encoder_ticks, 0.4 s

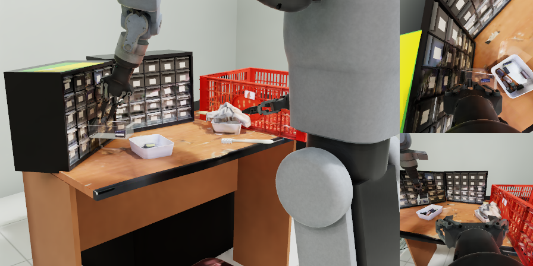R joints -98 79 34 128 9 -15 -4, 420 -212 118, 95 14 -28, 15 -99 0, 103. L joints -56 -83 121 -77 -124 39 -13, 650 138 108, 40 18 -90, -66 -63 -41, 14. Camera -415 769 412, 70 -65 -28, -68 -73 0
932,2943,2431,3506,2155,1882,2000,103,1411,1102,3424,1167,641,2496,1904,14

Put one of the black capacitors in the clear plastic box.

932,2943,2431,3506,2155,1882,2000,103,1442,1091,3444,1207,652,2477,1926,0
